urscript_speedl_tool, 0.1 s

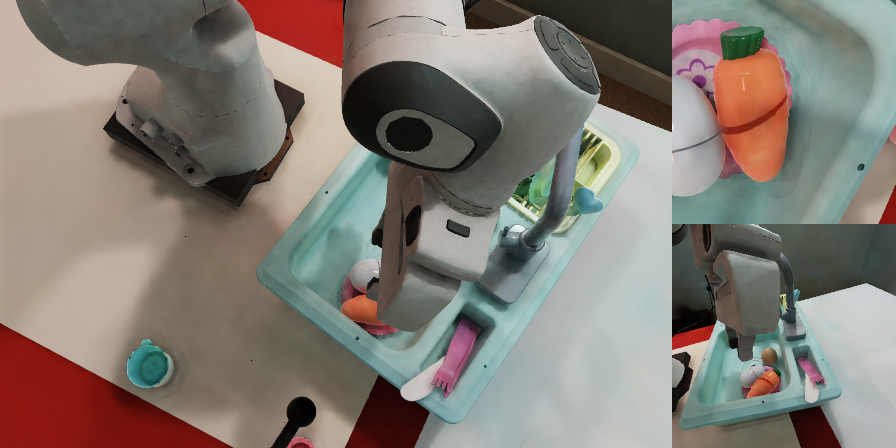R 44 649 154, -42 85 -32, -11 -40 -91, 53. Camera 828, 0 96 28, 100 0 0

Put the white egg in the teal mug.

speedl(in_tool([0.000, 0.000, 0.000, 0.02, 0.00, 0.02]), a=5)
rq_move(81)
